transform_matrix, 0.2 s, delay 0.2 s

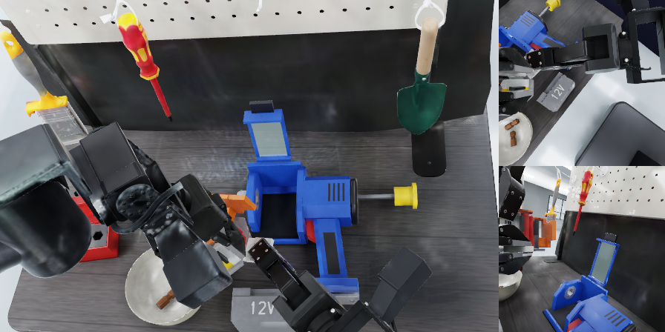R 430 -49 165, 72 67 -17, 1 -27 -96, 7. L 411 -9 208, 0 -26 -97, -63 75 -21, 22. Camera 154 -200 856, 49 23 -84, 12 -97 -19
right matrix: 0.689 0.014 0.725 0.430 -0.696 -0.268 0.667 -0.049 0.204 -0.963 -0.175 0.165; gripper: 0.007
left matrix: -0.777 -0.630 0.004 0.411 -0.609 0.749 -0.262 -0.009 0.161 -0.206 -0.965 0.208; gripper: 0.022

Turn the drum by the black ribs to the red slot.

right matrix: 0.691 0.015 0.723 0.430 -0.694 -0.267 0.668 -0.049 0.203 -0.964 -0.174 0.165; gripper: 0.000
left matrix: -0.579 -0.816 0.010 0.421 -0.786 0.555 -0.272 -0.018 0.216 -0.165 -0.962 0.211
